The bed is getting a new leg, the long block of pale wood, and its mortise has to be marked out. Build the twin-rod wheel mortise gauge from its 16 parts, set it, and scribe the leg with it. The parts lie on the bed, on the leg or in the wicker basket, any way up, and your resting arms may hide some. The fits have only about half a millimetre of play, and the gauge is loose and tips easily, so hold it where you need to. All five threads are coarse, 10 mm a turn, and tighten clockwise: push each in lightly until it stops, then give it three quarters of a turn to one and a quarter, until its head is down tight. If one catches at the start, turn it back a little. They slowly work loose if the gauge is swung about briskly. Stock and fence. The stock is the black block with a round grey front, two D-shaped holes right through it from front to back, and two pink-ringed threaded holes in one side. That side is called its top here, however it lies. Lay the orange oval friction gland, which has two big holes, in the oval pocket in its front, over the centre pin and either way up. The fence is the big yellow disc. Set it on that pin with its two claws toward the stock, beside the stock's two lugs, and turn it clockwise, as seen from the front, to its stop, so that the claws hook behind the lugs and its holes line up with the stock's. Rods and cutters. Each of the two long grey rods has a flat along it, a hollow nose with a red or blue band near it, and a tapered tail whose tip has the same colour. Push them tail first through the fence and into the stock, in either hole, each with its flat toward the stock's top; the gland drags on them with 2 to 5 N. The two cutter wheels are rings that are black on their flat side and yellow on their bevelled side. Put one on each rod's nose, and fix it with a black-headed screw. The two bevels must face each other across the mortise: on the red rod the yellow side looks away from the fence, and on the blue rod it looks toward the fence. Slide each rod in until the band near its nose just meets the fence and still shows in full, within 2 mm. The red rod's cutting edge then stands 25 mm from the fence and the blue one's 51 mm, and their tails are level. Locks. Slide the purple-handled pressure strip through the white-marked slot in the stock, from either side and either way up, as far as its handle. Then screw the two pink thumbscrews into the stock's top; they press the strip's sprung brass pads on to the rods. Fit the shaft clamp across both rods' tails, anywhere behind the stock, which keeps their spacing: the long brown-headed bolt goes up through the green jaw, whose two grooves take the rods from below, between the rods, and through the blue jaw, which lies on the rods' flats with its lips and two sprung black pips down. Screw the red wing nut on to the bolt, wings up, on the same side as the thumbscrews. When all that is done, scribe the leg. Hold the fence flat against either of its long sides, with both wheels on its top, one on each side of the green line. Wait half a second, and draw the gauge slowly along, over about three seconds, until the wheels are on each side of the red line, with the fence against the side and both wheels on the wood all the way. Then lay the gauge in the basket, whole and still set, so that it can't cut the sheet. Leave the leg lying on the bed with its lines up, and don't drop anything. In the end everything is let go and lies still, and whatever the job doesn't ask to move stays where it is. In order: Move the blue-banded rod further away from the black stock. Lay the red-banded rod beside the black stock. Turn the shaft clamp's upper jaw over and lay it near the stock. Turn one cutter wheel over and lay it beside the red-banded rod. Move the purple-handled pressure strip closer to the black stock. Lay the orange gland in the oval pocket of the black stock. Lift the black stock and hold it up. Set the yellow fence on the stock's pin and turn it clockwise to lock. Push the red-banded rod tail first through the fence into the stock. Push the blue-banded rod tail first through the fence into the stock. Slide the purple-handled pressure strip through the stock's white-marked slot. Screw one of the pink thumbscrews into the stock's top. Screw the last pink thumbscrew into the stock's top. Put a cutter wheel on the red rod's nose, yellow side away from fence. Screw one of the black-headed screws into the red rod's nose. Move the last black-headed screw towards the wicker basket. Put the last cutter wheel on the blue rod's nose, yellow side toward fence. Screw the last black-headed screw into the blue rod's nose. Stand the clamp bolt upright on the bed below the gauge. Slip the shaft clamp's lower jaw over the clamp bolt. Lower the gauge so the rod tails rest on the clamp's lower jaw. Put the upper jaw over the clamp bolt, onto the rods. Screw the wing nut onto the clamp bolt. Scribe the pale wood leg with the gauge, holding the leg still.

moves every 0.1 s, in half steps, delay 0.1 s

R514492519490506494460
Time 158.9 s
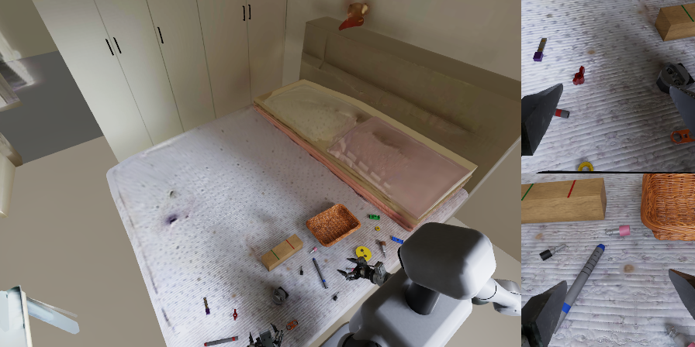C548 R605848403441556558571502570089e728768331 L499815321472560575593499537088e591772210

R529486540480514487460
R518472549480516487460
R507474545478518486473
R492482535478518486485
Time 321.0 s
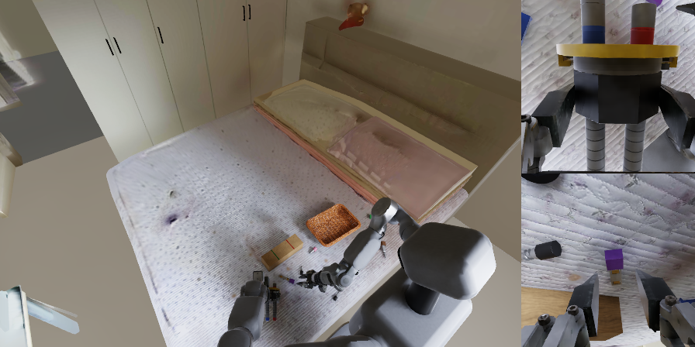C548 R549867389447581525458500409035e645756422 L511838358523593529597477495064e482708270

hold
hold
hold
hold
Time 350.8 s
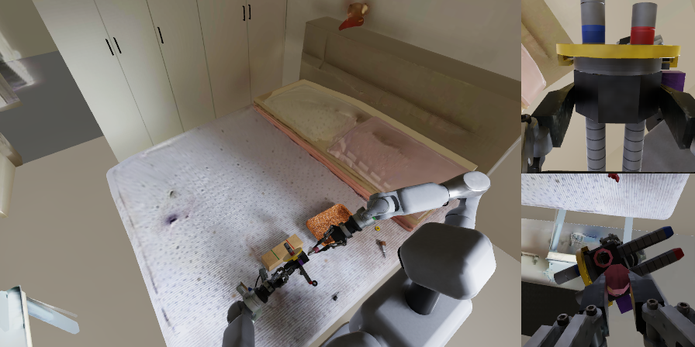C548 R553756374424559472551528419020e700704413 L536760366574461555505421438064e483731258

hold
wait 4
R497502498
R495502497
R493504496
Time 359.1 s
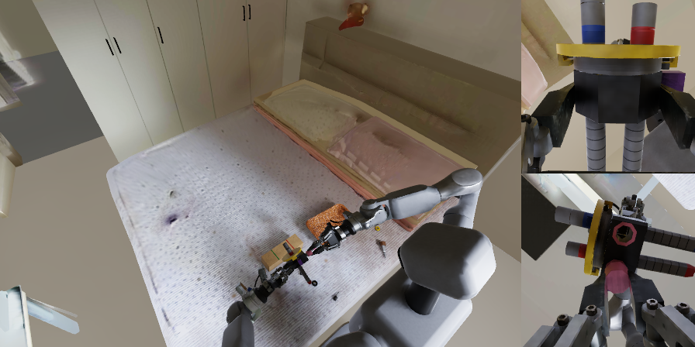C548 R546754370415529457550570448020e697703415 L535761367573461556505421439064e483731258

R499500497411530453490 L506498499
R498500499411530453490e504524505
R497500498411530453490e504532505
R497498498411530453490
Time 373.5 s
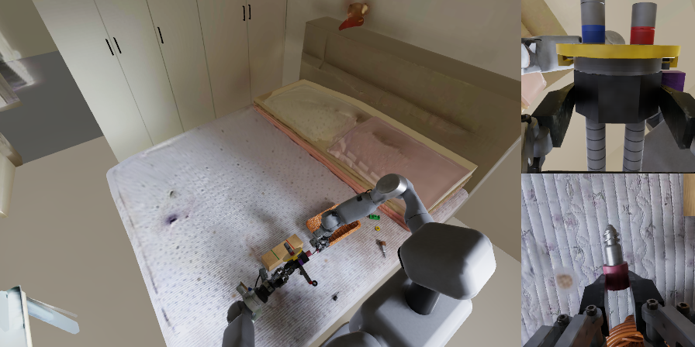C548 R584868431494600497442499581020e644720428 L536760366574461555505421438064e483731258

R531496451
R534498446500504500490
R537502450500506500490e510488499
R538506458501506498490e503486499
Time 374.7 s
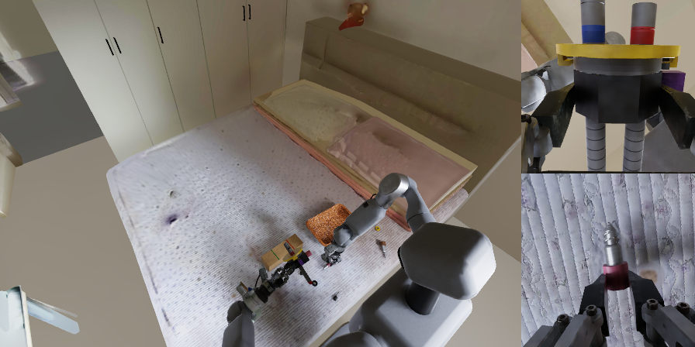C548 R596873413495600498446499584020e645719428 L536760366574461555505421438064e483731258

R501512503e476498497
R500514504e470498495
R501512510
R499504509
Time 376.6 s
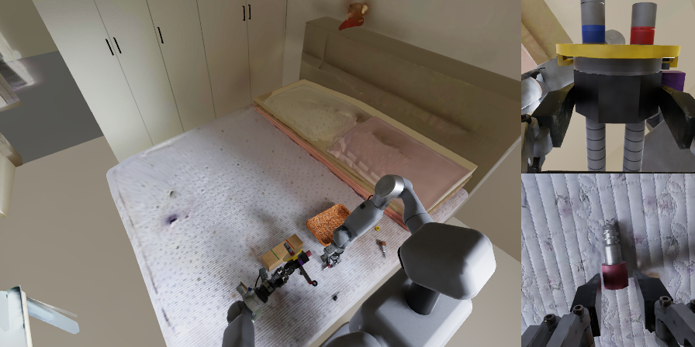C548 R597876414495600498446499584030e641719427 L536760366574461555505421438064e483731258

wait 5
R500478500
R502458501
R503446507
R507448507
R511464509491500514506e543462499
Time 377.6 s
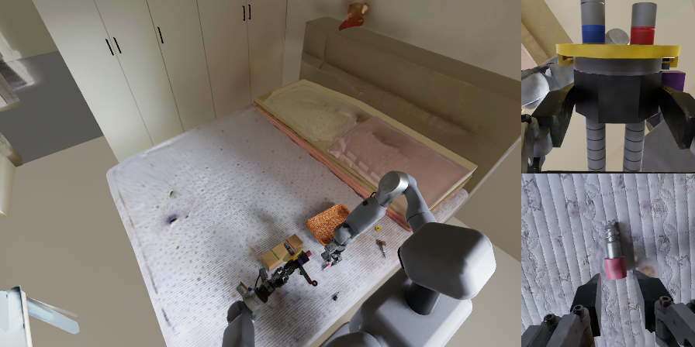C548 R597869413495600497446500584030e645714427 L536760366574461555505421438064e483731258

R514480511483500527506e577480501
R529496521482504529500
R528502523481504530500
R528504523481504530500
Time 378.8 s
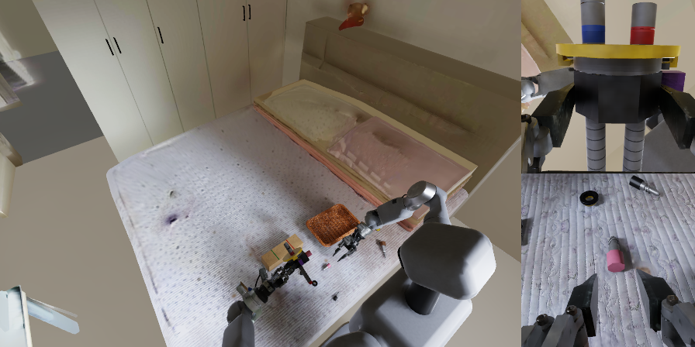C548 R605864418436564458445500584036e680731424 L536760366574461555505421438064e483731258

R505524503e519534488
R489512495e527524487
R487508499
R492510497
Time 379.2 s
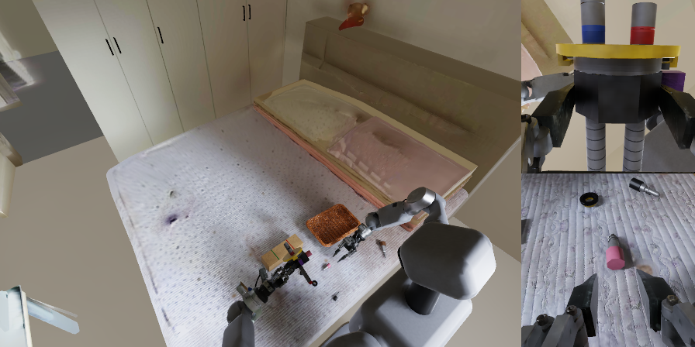C548 R605867418433561457445499584036e682739422 L536760366574461555505421438064e483731258

R497508501
R499504502e515512491
Re517510492
R500498504
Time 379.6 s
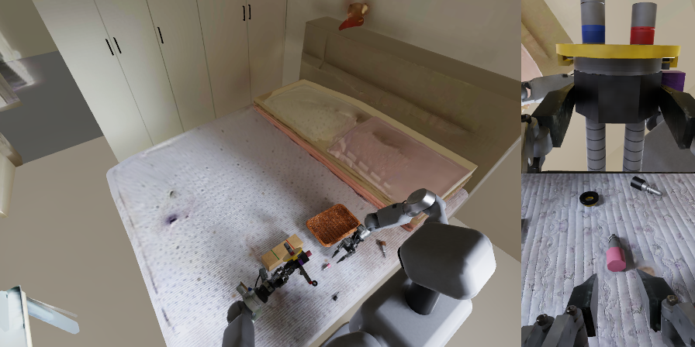C548 R604869417433561457445499584036e683741422 L536760366574461555505421438064e483731258

hold
hold
hold
hold
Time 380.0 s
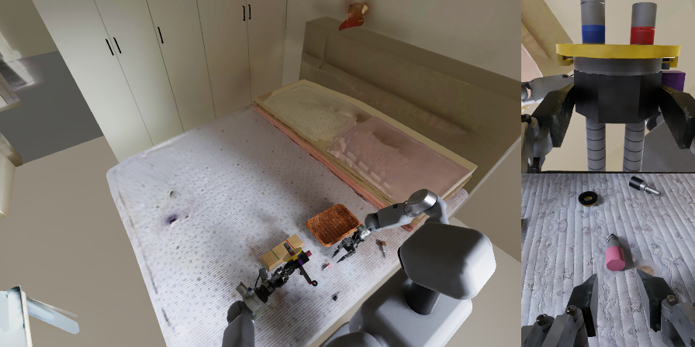C548 R604869418433561457446500584036e683742421 L536760366574461555505421438064e483731258

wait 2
R488510493
R476520485499498502500
R483518482
R487516487e506526490
R486518489e512528489
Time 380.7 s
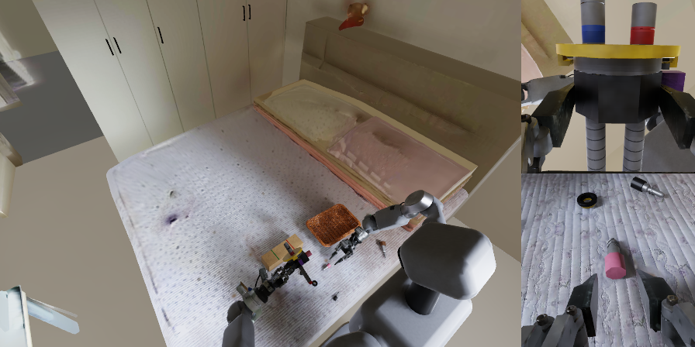C548 R600871416433560456445499583036e681744421 L536760366574461555505421438064e483731258

R483514489
R489512491
R491512492
R492512490e505522492
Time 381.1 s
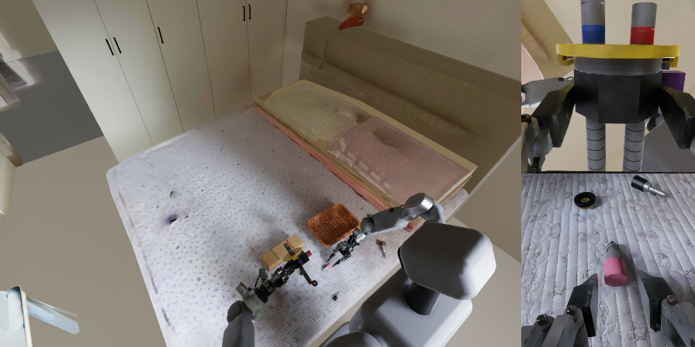C548 R598873414433560456445499584036e682747420 L536760366574461555505421438064e483731258

R492512490e509524489
R491510492
R494510494
R496508495498498499469
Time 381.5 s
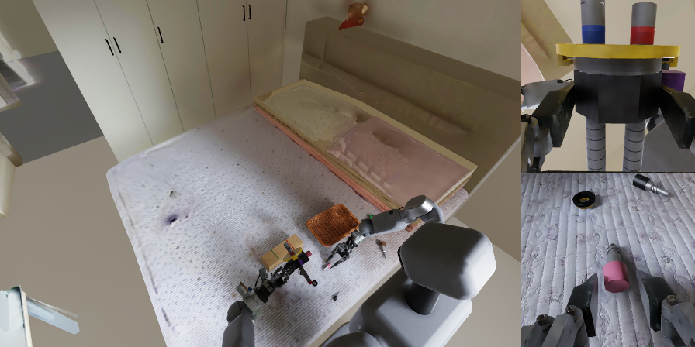C548 R596875413433560456445499584036e683750419 L536760366574461555505421438064e483731258

R499504497498498499469
R501504498500500500479e506508494
R501502498500500500486e509508494
R502502497498500499486
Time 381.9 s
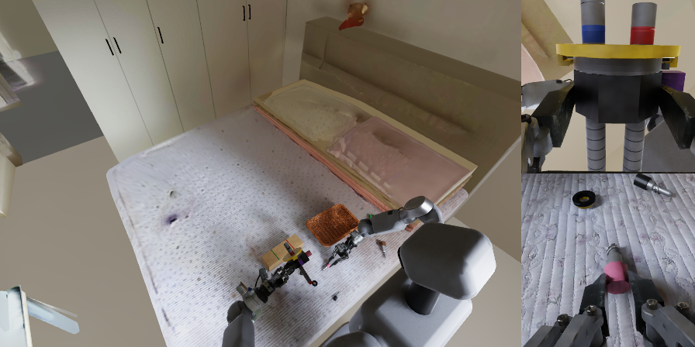C548 R595876413433560456444499583020e682751419 L536760366574461555505421438064e483731258

R502502497498500499486
hold
hold
hold
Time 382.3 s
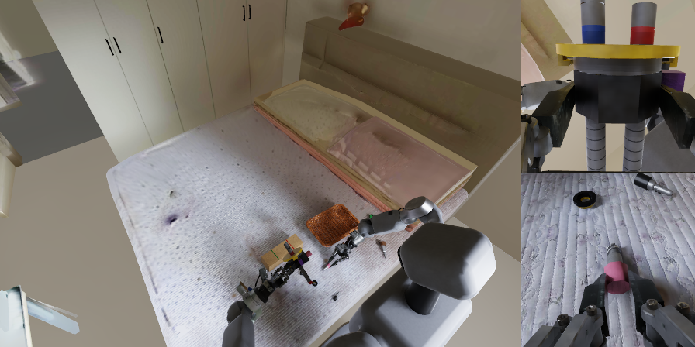C548 R595876412433560455445500583020e683751418 L536760366574461555505421438064e483731258

hold
R502490501 L518524502499502497490
R502478501 L536548506499504494490
R499466502 L548560507495508492490
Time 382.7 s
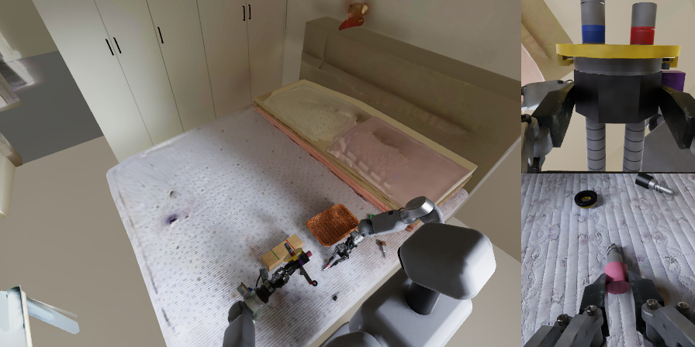C548 R596875412434560455444501583020e683751418 L536762367574461555505422438064e483731259

R496474502 L528538501496504495490e503538514
R496470500e527492491 L527538503497504493490e506546509
R497462498e535488489 L533546507500504493490
R491452499 L548558507498506492490
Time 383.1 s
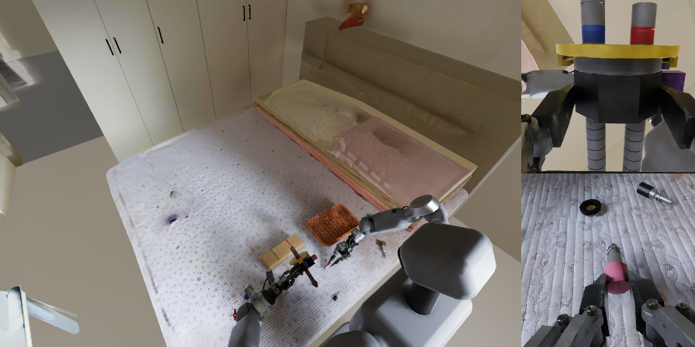C548 R596870412434561455444501583020e688748418 L544773368574458553498420440064e483740265

R494470498 L528536504498504496490
R489458498501498506490 L528536504498504496490e512544510
R488442493501496506490 L536548506497506493490e518562516
R485428490498496506490 L547560508496506491490
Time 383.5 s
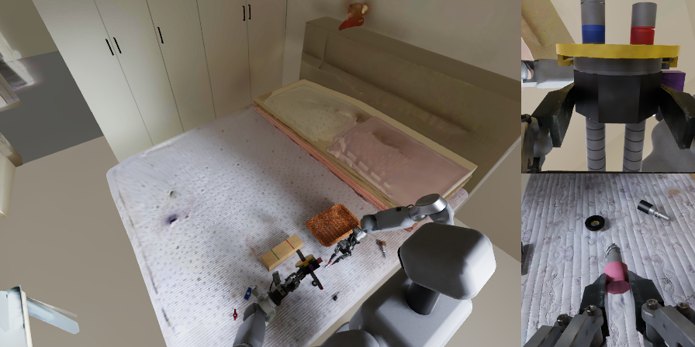C548 R596863411434560455444500583020e692745416 L551781369574456551494420441064e484748270

R487450494498498506490e525490490 L527536505499504494490
R487448494500496504490e526490488 L509512501
R490436486500496504490 Le507514485
R482424487500496507490 Le508516484
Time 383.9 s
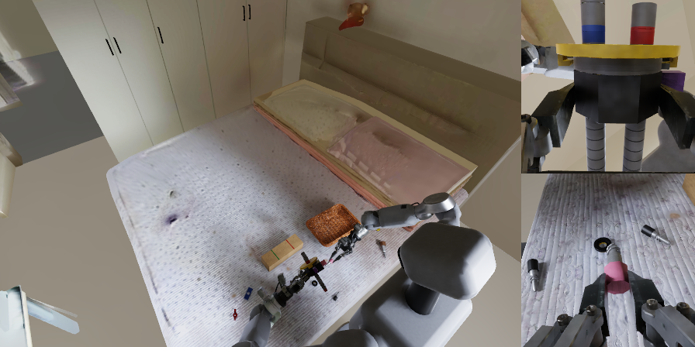C548 R594852409434558452441500581020e697741415 L556788370574455550490419442064e487755274

R484422485498494506490
R482422484498492506490
R481422485500494504490
R481422485500494504490
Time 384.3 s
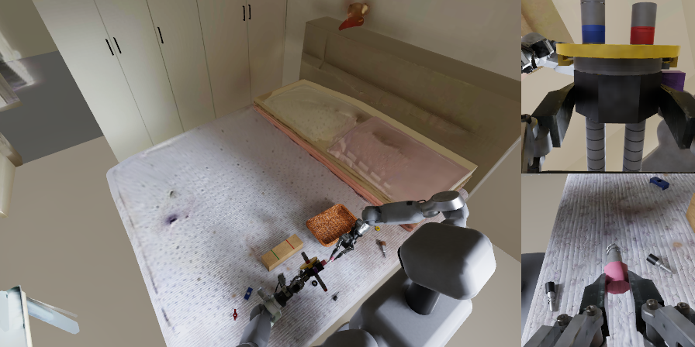C548 R592839405435556449438500578020e702736413 L556787370574454550490419442064e487757272

R480420483500494504490 Le508516484
R480422483501494503490 Le509516482
R481422481501494503490
R480420480500494500490e517492487
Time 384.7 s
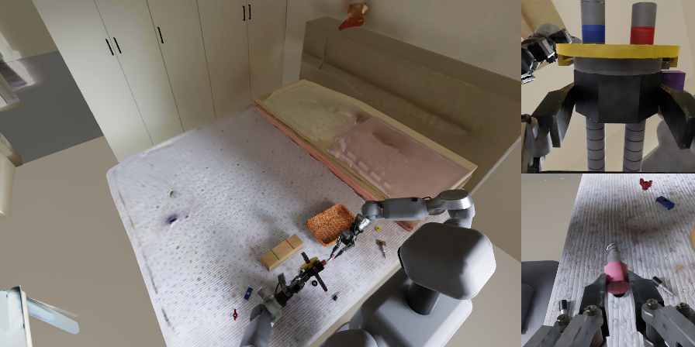C548 R590825401437555445435500576020e706732411 L556787370574454550489419442064e488759271

R481422481500494500490e516494489
R479422477500494500490
R482426477499494497490 Le508514484
R479424477501494498490 Le508514484
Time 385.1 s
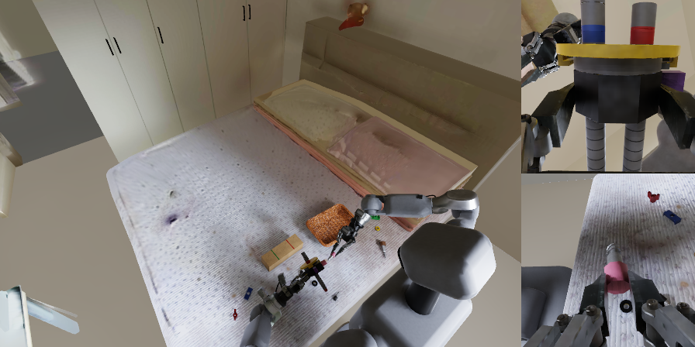C548 R587811397441556442432503573020e708730409 L556788370574455550489419442064e488759270

R479426477502496497490
R479426473502498497490
R479426473502496497490
R487454483
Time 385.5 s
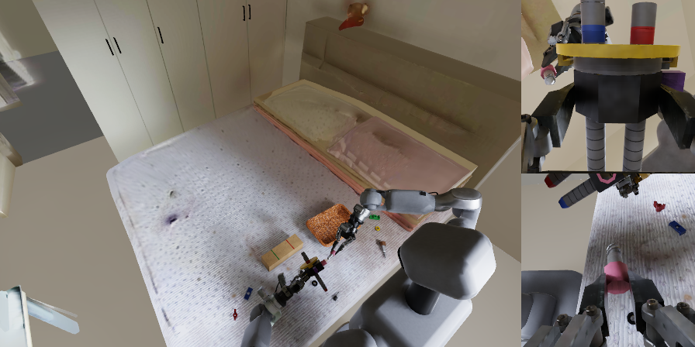C548 R583797392445559441431506572020e708727409 L556787370574454550489419442064e489760269

R484460485502500497490
R483462478499502490490 Le509512486
R480456476 Le510514485
R484464480502498497490
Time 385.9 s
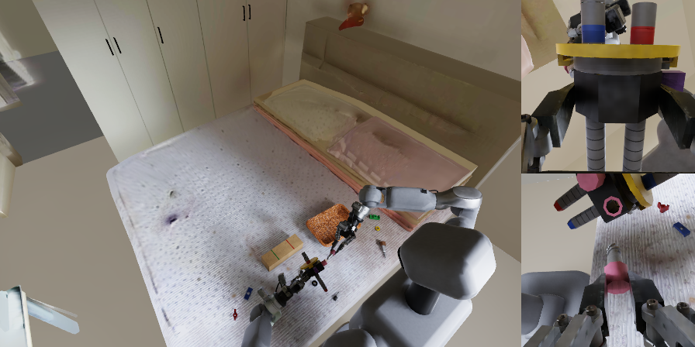C548 R581790388447562442432510572020e707726410 L556788370574455550489419442064e490761268

R488474485500500496490
R484482488e491508506
R485492490
R486496489
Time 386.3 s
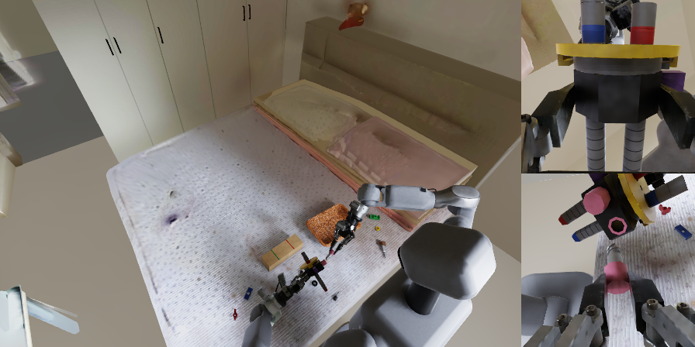C548 R578786386449563442432511572020e705726412 L556787370574454550489419442064e490762267

R489498488
R489496488 Le507512488
R489496491 Le509514486
R489496491
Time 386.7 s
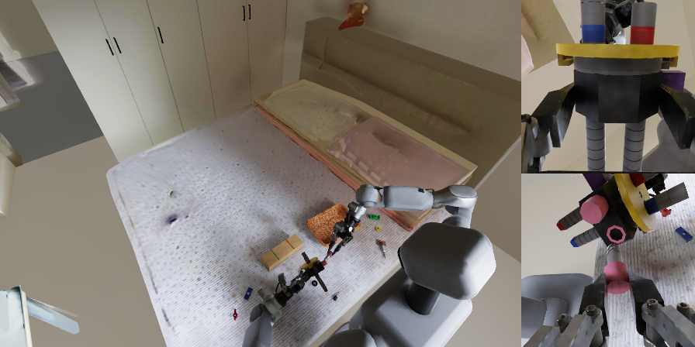C548 R576786385449563442432511572020e704727413 L556788370574455550489419442064e491763266

R493498493
R496496495
R498496496
R499496497
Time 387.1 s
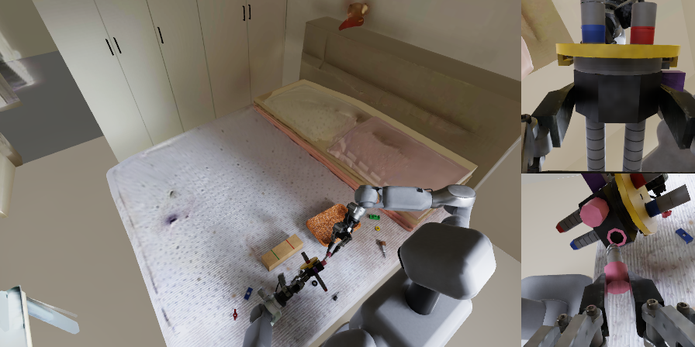C548 R575786384449563442432511572020e703727413 L556787370574454550489419442064e491764265

R499496497
R499496497
hold
hold
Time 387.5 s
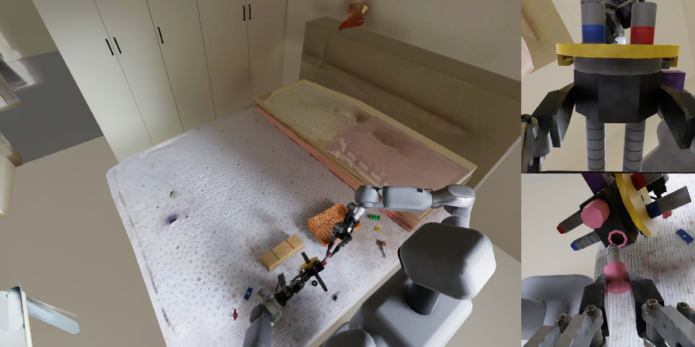C548 R575786384449563442432511572020e703727414 L556787370574454550489419442064e491764265

hold
R494500498501502498490
R488500497503504495490
R490498496
R493498496
R492502497
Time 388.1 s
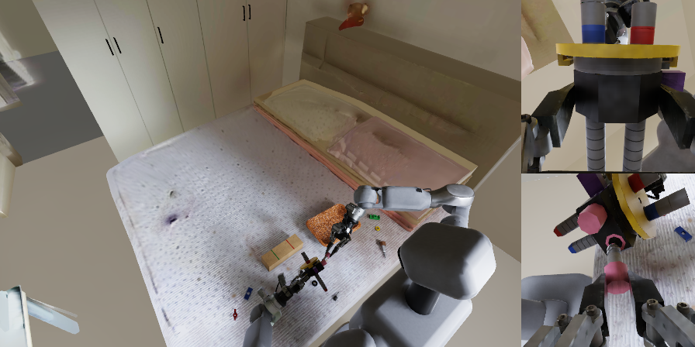C548 R573786383449565443433512573020e701727414 L556787370574454550489419442064e491764265

R493502496
R495502497
R497504498
R497504498
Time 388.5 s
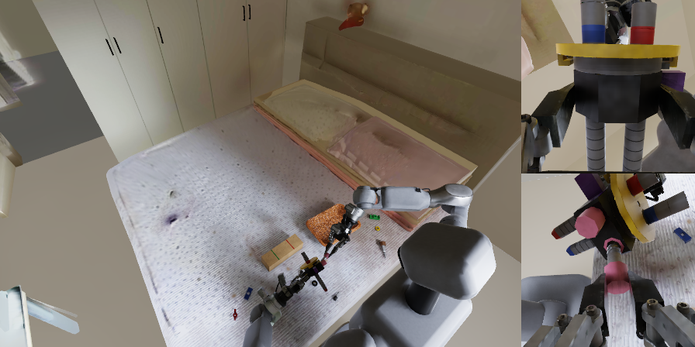C548 R572786383449565444433512573020e700727415 L556787370574454550489419442064e491764265

R497504498
R497504498
R497506498
R497506498
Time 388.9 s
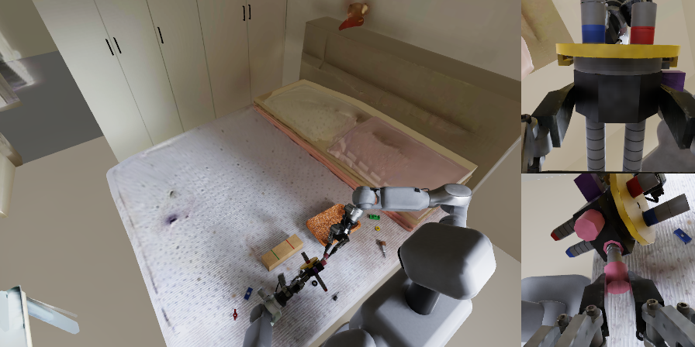C548 R571786382449565444433511573020e700727415 L556788370574455550489419442064e491764265

R498504499e496490502
R500500500
R500500500
hold
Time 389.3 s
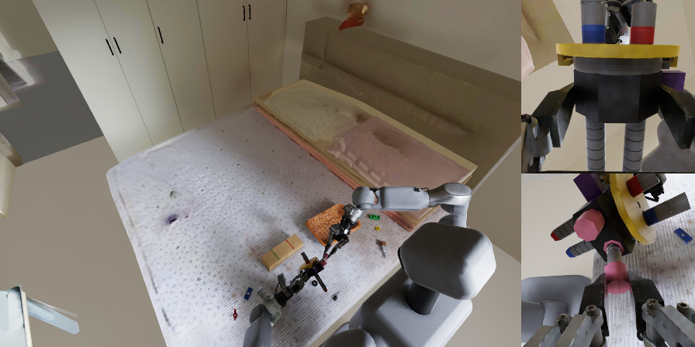C548 R571787382449565443433512574020e700726416 L556788370574455550490419442064e491764265

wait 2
R498502503
R498504506501504498490
R500502504509514494490
R500500500515524491490
R500494496520526491490 L502494497
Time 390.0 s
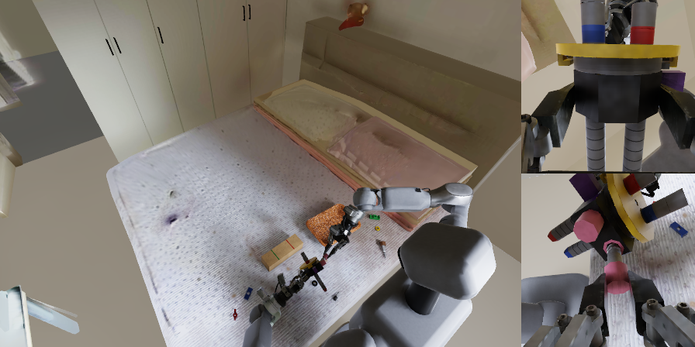C548 R571787382448569449439512578020e701725415 L555788370574455551490419443064e491764265

R502494494520526491490 L504494498
R503492495520524491490 L504496498
R502492494520522491490 L502496497
R506496499518516490490e481388500
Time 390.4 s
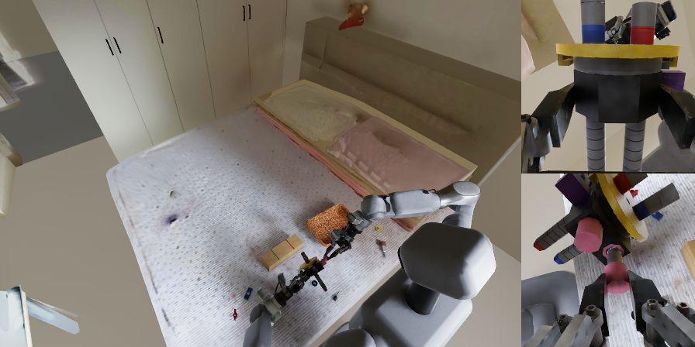C548 R571786380445577467456506589020e703719413 L556788370574455550490419442064e491764265

R503498499512506496490e482428498
R499500502
R494502501 L497502501
R493504500
